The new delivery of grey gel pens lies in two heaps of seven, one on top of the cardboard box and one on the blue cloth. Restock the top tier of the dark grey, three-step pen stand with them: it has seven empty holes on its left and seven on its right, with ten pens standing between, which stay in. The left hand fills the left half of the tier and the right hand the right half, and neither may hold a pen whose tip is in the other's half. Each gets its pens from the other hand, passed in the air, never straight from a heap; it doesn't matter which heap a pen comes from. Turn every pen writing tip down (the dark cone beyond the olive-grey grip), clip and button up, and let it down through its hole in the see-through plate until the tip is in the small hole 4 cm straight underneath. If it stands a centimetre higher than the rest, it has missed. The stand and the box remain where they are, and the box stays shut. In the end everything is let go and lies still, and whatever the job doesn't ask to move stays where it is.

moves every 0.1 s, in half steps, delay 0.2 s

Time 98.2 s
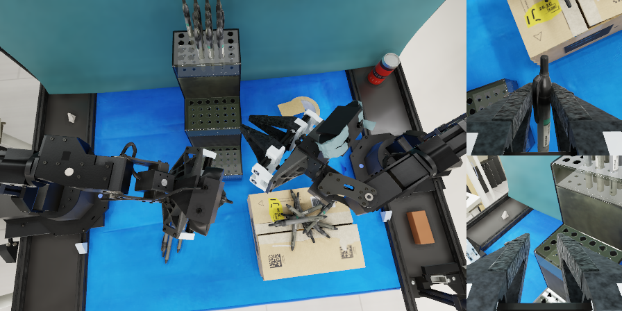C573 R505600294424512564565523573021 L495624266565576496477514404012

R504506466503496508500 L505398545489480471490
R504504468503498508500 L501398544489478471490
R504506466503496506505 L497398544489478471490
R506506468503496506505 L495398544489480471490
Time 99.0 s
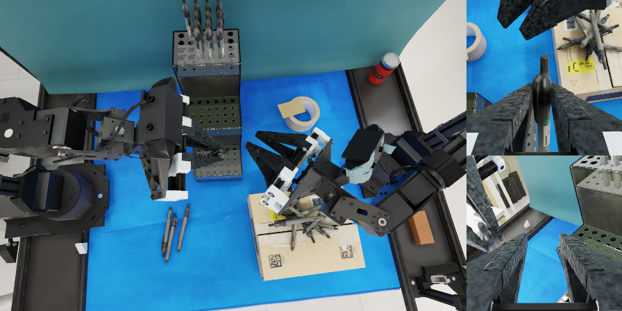C573 R508598285421503561559531574026 L495599281582557506504503400012

R511502459503494512500 L571460514499498490490
R505506472503496506500 L551474510501498494490
R489506489504498502500 L532478506
R473504503504498502500 L522476505
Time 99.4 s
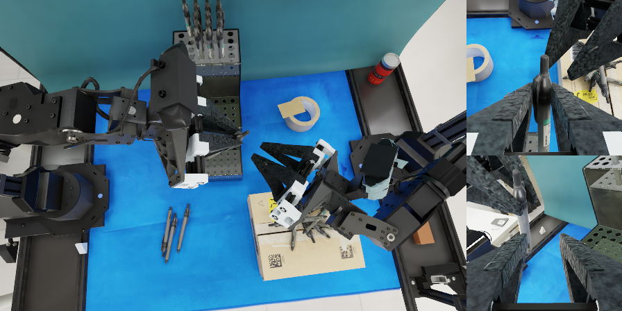C573 R509596280420498559555537575026 L502592284585552508509500400012

R464506512 L516480502
R461502520 L510478501
R465500522 L504480500
R470498515 L504478500
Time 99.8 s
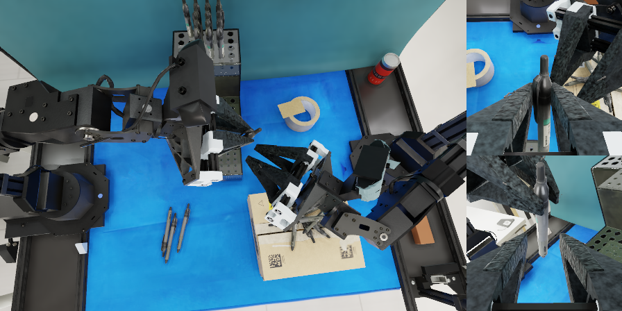C573 R507597280418496557552537577026 L506591285585552508510501400012

R477498511 L502480500
R483500506 L502480500
R483500504 L502482500
R481500508 L502488500
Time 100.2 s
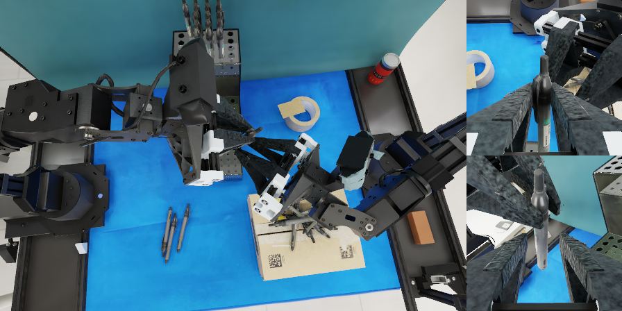C573 R503597283418496558552537577026 L507590285585552508510500400012

R479500510 L500494500
R479498510
R483498506
R490500503
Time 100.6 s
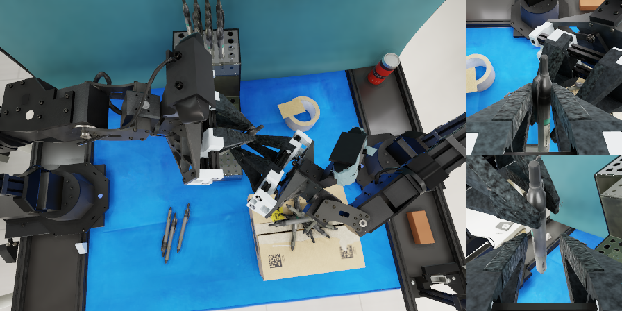C573 R501597284418496557552537577026 L507589285586551509510500400012

R494500501
R494500501
R494500501
R494500501
R496500500
hold
